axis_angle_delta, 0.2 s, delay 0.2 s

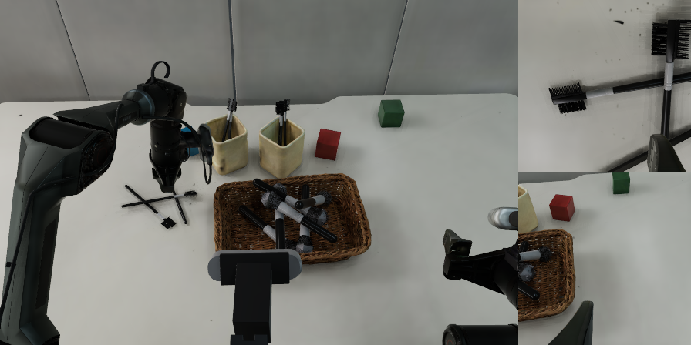R 108 -320 288, 86 -4 -51, -8 -100 -5, 101. L 418 176 68, 0 13 -99, -99 -15 -2, 26. Camera -240 -1 834, 66 -2 -75, -3 -100 0

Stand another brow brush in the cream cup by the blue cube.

right position: 0.0 0.0 0.0; rotation: -0.81 -0.21 -0.55 0.1
left position: -0.2 0.4 -0.1; rotation: -0.60 0.19 0.77 4.4; gripper: 2.5
